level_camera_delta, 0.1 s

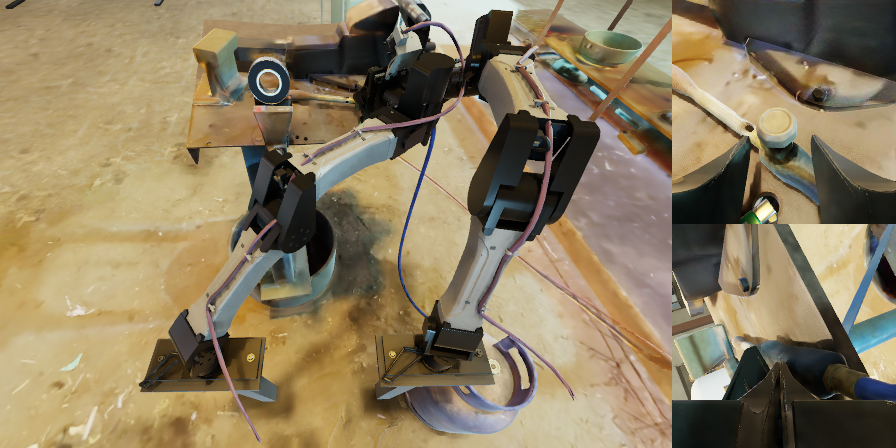R 150 354 619, -59 49 64, 34 87 -35, 0. L 70 344 615, -53 0 85, 85 3 53, 45. Camera 1352, 1 81 58, 100 -1 0

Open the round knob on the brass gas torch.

R505503498491501496500 L505480478500513498501
